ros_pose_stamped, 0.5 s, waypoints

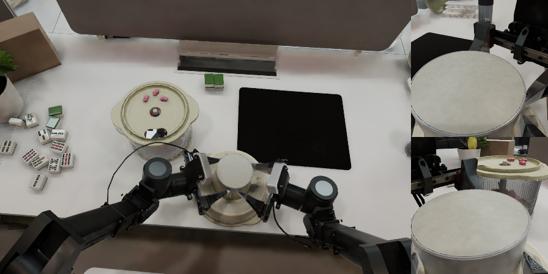R 325 -78 142, 33 94 -10, 94 -33 0, 80. L 325 -10 147, 34 -91 -24, -94 -35 -1, 83. Camera 62 18 901, 44 3 -90, 8 -100 1
right_pose: {position: {x: 0.3249, y: -0.0782, z: 0.1420}, orientation: {x: -0.605, y: -0.431, z: -0.547, w: 0.387}}
right_gripper: {position: 0.0801}
left_pose: {position: {x: 0.3247, y: -0.0104, z: 0.1473}, orientation: {x: 0.644, y: -0.451, z: 0.508, w: 0.351}}
left_gripper: {position: 0.0828}

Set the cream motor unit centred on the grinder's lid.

right_pose: {position: {x: 0.3130, y: -0.0669, z: 0.1752}, orientation: {x: -0.559, y: -0.464, z: -0.559, w: 0.400}}
right_gripper: {position: 0.0697}
left_pose: {position: {x: 0.3140, y: -0.0225, z: 0.1892}, orientation: {x: 0.593, y: -0.470, z: 0.537, w: 0.373}}
left_gripper: {position: 0.0708}
